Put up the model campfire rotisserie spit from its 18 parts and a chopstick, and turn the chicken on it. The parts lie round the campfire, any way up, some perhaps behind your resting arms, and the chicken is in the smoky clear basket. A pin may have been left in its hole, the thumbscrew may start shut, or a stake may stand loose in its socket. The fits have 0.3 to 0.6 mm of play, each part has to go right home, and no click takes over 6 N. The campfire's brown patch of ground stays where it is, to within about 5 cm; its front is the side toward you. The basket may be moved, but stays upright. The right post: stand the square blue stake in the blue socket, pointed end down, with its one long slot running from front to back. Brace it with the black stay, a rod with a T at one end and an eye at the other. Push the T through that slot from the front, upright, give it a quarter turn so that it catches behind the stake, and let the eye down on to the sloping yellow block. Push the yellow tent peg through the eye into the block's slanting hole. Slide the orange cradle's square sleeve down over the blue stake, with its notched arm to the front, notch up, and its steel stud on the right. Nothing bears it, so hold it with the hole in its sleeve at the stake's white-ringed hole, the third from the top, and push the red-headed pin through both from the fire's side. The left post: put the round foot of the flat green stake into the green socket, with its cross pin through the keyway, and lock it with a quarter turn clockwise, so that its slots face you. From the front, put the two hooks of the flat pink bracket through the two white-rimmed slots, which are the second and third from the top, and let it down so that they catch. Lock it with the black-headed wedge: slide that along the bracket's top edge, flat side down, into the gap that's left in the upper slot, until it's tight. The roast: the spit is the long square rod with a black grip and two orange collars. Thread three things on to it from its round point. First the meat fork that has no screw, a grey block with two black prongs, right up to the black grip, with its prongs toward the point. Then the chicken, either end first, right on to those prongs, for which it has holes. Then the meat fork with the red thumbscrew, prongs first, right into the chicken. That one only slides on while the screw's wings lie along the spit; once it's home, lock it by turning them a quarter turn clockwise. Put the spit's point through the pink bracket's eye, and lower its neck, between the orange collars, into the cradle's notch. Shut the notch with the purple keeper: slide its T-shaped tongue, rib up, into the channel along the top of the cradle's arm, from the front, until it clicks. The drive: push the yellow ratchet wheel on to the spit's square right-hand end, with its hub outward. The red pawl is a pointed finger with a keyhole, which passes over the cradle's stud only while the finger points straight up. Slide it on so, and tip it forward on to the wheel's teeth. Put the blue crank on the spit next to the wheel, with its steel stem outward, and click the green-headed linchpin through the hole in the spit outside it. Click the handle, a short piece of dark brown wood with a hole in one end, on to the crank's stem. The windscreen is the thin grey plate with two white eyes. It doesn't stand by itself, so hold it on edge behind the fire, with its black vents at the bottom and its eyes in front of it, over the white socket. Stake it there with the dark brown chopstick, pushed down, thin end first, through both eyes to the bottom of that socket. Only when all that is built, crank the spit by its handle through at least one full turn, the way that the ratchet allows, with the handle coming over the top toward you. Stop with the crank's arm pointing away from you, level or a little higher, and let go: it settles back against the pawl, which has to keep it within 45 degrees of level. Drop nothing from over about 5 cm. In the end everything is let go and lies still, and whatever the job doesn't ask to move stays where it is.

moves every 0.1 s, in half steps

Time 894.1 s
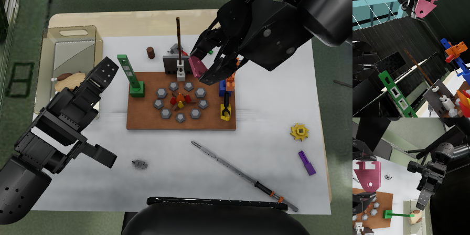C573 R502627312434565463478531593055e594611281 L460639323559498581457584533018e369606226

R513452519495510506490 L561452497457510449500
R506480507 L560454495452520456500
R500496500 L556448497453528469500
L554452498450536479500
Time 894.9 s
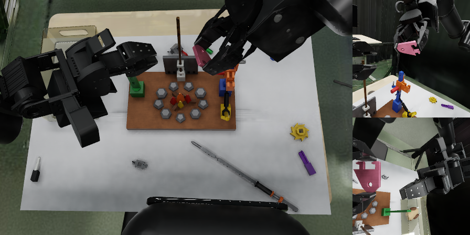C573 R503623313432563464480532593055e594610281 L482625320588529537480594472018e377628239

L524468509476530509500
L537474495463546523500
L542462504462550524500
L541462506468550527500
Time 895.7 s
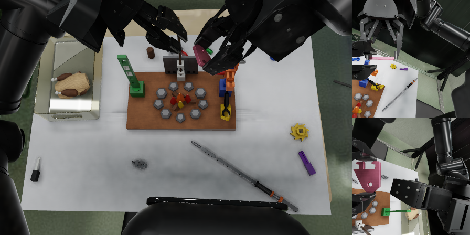C573 R503623313432563464480532593055e594609281 L496615318574559467432564464018e409625279

L504496506e505482509
L497500503e494488499
hold
hold
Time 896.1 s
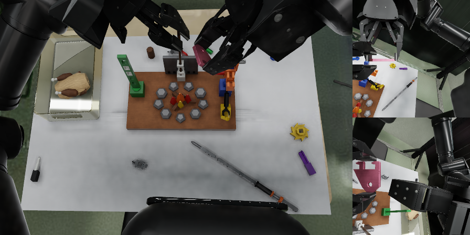C573 R503623313432563464480532593055e594609281 L496615319573560467432563464018e409624280

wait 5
L511510496
L524518491497498501500
L528526487
L527524484e496494500
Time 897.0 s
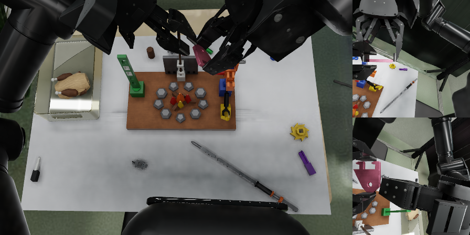C573 R503623313432563464480532593055e594609281 L500618317574559467432563462018e409625280

L521520488e493488501
L513516491
L510508493
L503504497
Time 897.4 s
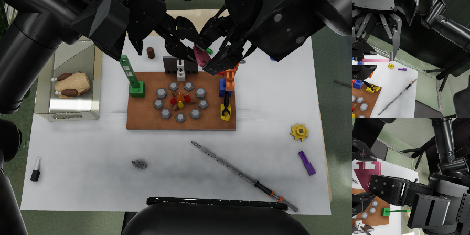C573 R503623313432563464480532593055e594609281 L502621316573560467432563463018e408623280

hold
hold
L501502498500502500482
L501502498500502500482
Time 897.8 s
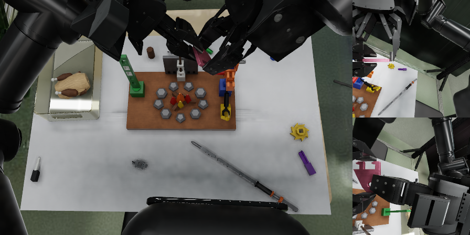C573 R503623313432563464480532593055e594609281 L502621316573560467432563463010e408623280

L503502499499500502490
L503500499499500502495
L501500498500500500495
L501500498500500500495
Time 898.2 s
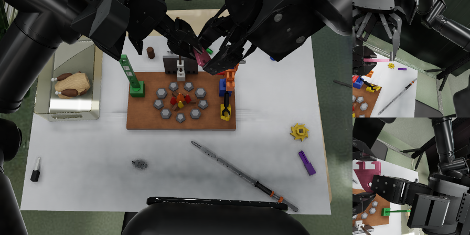C573 R503623313432563464480532593055e594609281 L502621316573560467431563463006e408623280

hold
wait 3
R499500502500500500514
R499500502500500500514
R499500502500500500512
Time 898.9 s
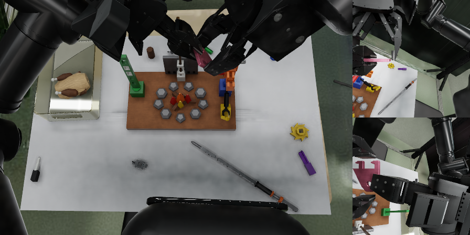C573 R503622313432563464480532593064e594609281 L502621316573560467431563463006e408623280

hold
hold
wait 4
R512490503 L486508491500498500495
R523480508 L471514482498496499495
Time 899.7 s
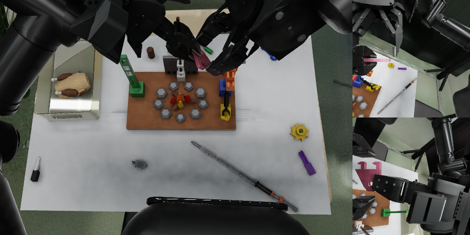C573 R504621313432563463479532592068e595609281 L501622315573560467432563462006e405623278

R524480505501500503500 L449494459495484502495
R517484497500498504500 L441472437489474504495
R485512462498494510500 L433460425486458507495
R456540433496492514500 L434464423478446510495
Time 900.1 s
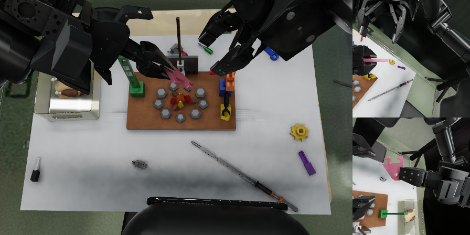C573 R504621310429560461476531592068e596612279 L488617304579559481444555438006e387618262

R435560412490492517500 L439476432477438511495
R424562407487494523500 L446486444477436511495
R418560407481500527500 L452496456476436513495
R415556408478506529500 L456500466476434513495
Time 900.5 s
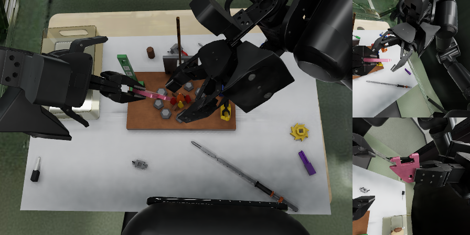C573 R487632293421544457470534589068e592632275 L477614295577563507479536409006e373606243

R413552411470514532500 L461508475476434513495
R412550415463522533500 L462512482477434511495
R419554436453532529500 L466516489475434511495
R425556452446536526500 L468516492475436511495e522470557
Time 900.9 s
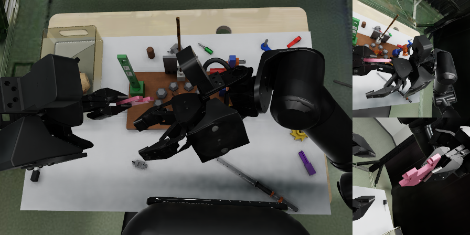C573 R470642280407516466478550584068e584658258 L471618292564571528522519404006e374600243

R440570477443540518500 L468524498473430512495e518452537
R453580492440542510500 L462536500467422514495e512448517
R468594512442542502500 L457550507459410516495e508454510
R477600520444538496500 L449560514454398518495e507466508
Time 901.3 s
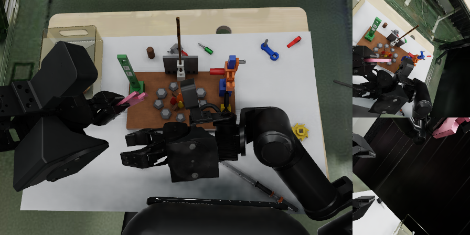C573 R461658281400503492497578562068e576673236 L469622293552576539552508415006e376596247

R487590523454530494500 L444580525449390520495e508482512
R493576519465522495500 L440600530445386523495
R499542511482512496500e509500486 L443624538445390523495
R501516503492504498500e519494507 L456636539451406521495
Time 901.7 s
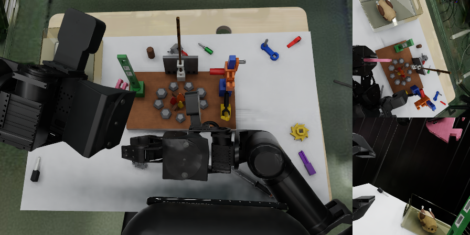C573 R459669284400505505506589545068e574675227 L461639301516591538594498466006e378595252

R503506497 L484624543466440511495
R503504499 L499606559480456506495e531512552
L501582560485470504495e531502547
L500558557492482503495
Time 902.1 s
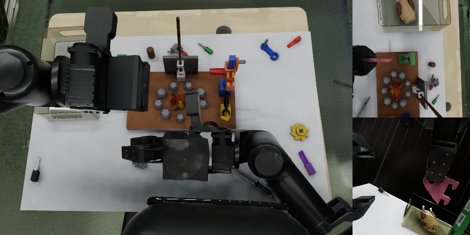C573 R459670284400505504507589545068e576675228 L460658312503596527600499494006e384598261

Re517492515 L500528548497490501495
Re519492516 L500516533
R501504498 L501504518
L500502504
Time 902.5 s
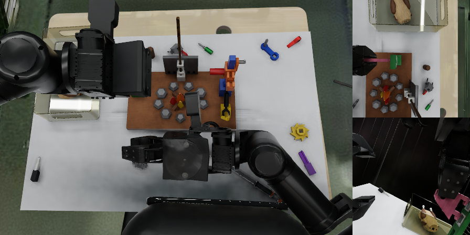C573 R459670284400505504507589545068e578674229 L460661318501597526600499497006e386599265

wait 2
L502502501
L501504503497502501495
L501504507
L500500509
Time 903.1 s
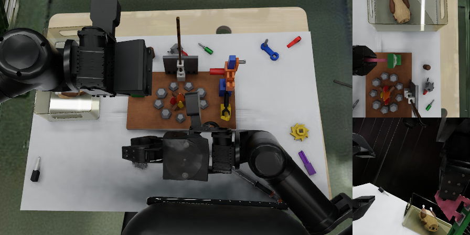C573 R459670284400506505507589545068e578674230 L460662319501597525600500496006e387598266

L499500511e505482504
L501500512e505480503
L499498513
L499498513
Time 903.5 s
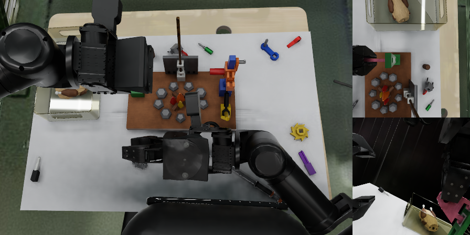C573 R459670284400506505507589545068e578674230 L461662320501597524600500495006e388596267

L500498515
L500498520
L498496519
L500496515e501490498
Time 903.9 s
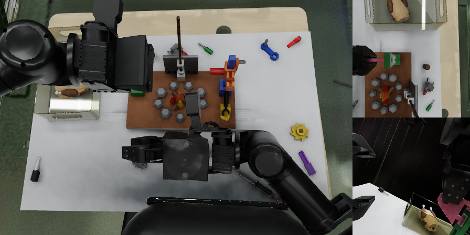C573 R459670284400506505507589545068e578674230 L461662320501597523600500495006e389596267

L499496513
L499494513
L499494513
L499494513
L499494513
L499494513
L499494513
L499494513
L499494513
L499494513
L499494513
L498498504
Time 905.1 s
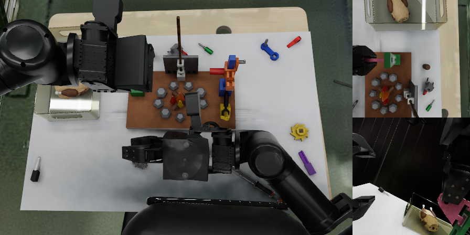C573 R459670284400506505507589545068e578674230 L461662321501597523600500495006e389595267

L498502495500500500495
L500500491
L499500488
L499500493
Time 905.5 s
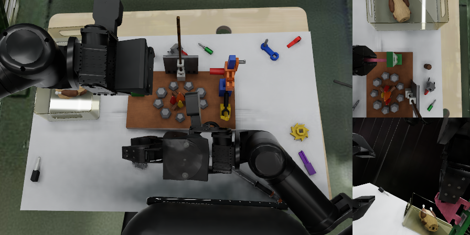C573 R459670284400506505507589545068e578674230 L461663319501597523600500495006e388595267

hold
hold
hold
L497492501501498498495
L497486501500496496495
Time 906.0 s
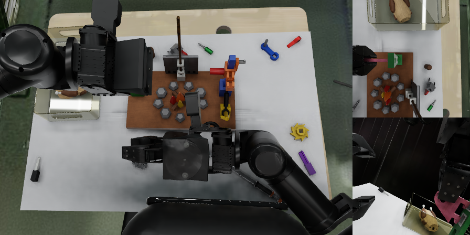C573 R459670284400506505507589545068e578674230 L460662319502597523600499496006e388595266

L500488500
L502494501
L502498505
L500498509
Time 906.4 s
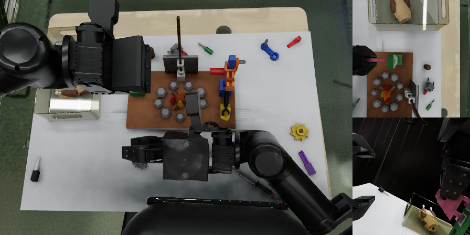C573 R459670284400506505507589545068e578674230 L460661319502597523600498497006e388595266

L501498512
L503498512
L503500512
L501500512e506486505
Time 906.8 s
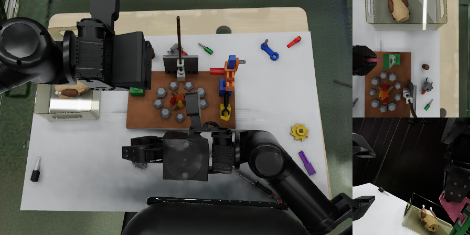C573 R459670284400506505507589545068e578674230 L460661321502597523600498497006e389595267

L501498512e505484503
L499498511
L501498507
hold
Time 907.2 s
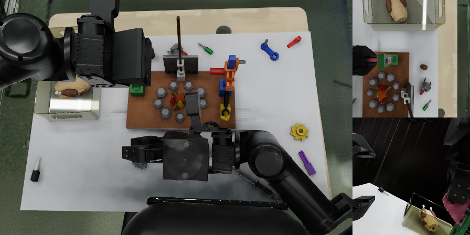C573 R459670284400506505507589545068e578674230 L460661323502597523600498497006e389593268

hold
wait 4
L499502506
L501504512
L500504509
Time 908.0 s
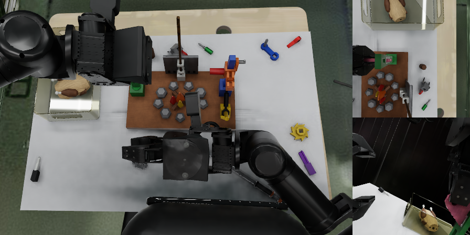C573 R459670284400506505507589545068e578674230 L461661324502597523600498496006e390593268

L500502504
L499506502
L499510502
L499512502
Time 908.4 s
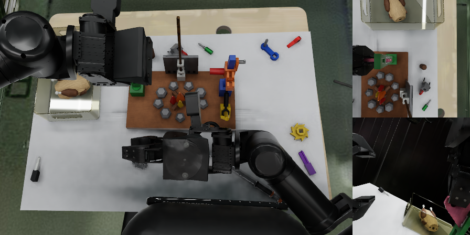C573 R459670284400506505507589545068e578674230 L461662324502597523600498496006e390593268

L500512500
L498516499
L499518497
L499514497
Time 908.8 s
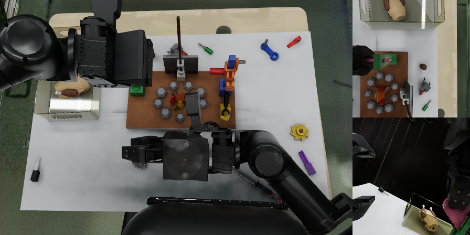C573 R459670284400506505507589545068e578674230 L461663324502597523600498496006e390594268

L499514497
L498508499
L498500499
hold
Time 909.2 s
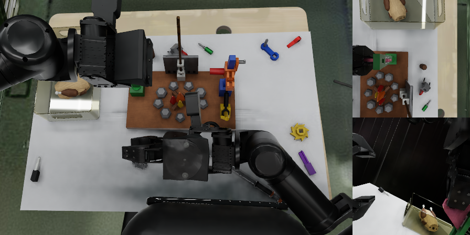C573 R459670284400506505507589545068e578674230 L461663324503597523600498497006e390594268

hold
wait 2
L498502499502500501524
L498502499502500501524
L499500497500500500519
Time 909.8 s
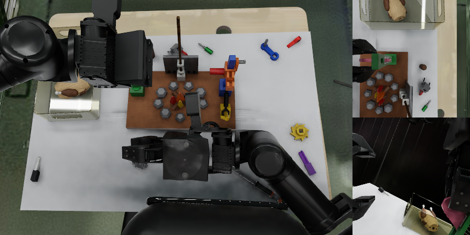C573 R459670284400506505507589545068e578674230 L461664324502597524600498497025e390594268

L501500498500500500506
hold
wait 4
L497484497
L495466491
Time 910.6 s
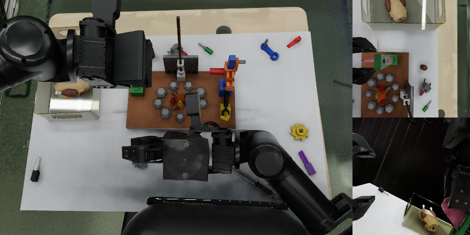C573 R459670284400506505507589545068e578674230 L460663323502597523600499497028e390594268

L484462482498500499500
L473468472
L446502455496500500500
L426530441494500499500
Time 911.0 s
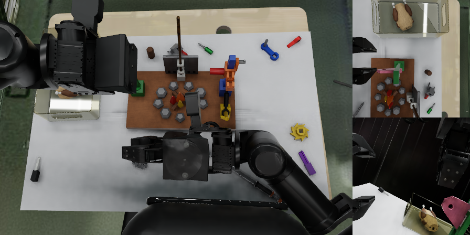C573 R459670284400506505507589545068e578674230 L452659316502598522600499497028e383594259

L409554429489498499500
L407562424487500500500
L406564423487500500500
L407562424487498500500
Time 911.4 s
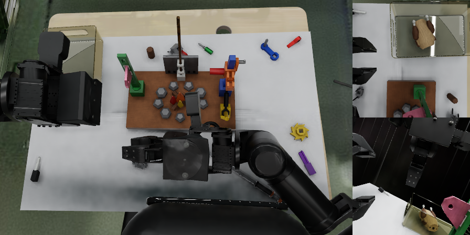C573 R459670284400506505507589545068e578674230 L432671301501599514600499498028e373601241

L406562423485498500500
L405562425485498500500
L401562428487496500500
L404560427487496500500
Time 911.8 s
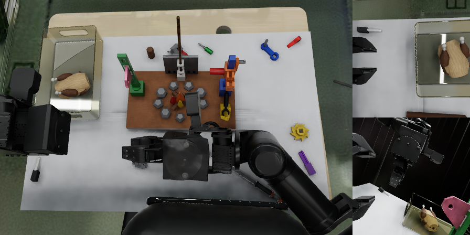C573 R459670284400506505507589545068e578674230 L412683286501600504600499499028e369607225

L406558428487498500500
L410556432488498501500
L427546444493498501500
L441536455494498499500
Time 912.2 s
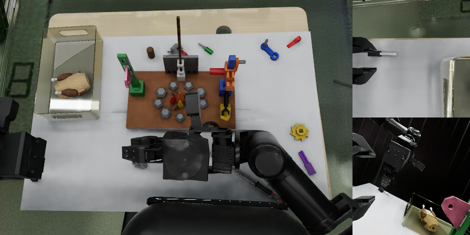C573 R459670284400506505507589545068e578674230 L395693274500600498600500499028e369610214

L471518478e500492485
L489504495e499488497
hold
hold
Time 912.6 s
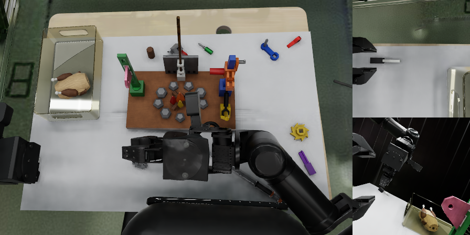C573 R459670284400506505507589545068e578674230 L393695272500600497600500500028e369609212

hold
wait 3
L503514499
L503528497502502501500
L503536495
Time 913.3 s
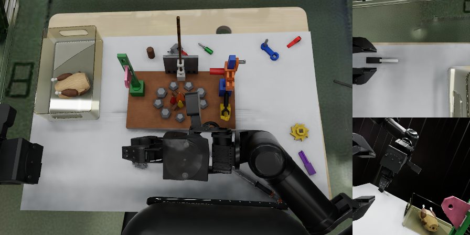C573 R459670284400506505507589545068e578674230 L393698272500600498600500499028e369609213

L503538495
L502530496
L500522496
L499512497
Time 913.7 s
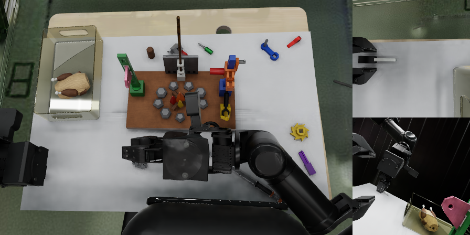C573 R459670284400506505507589545068e578674230 L393703272500600498600500499028e369609214

L499504497
hold
hold
L500500500500500500472
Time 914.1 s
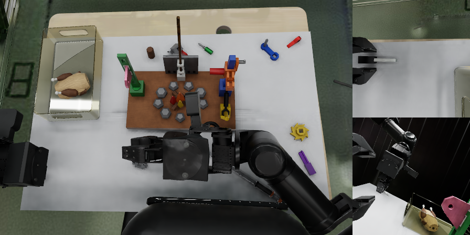C573 R459670284400506505507589545068e578674230 L393704272500600498600500499023e369610214

L500500500500500500472
L500500500500500500482
L500500500500500500488
L500500500500500500488
L500500500500500500488
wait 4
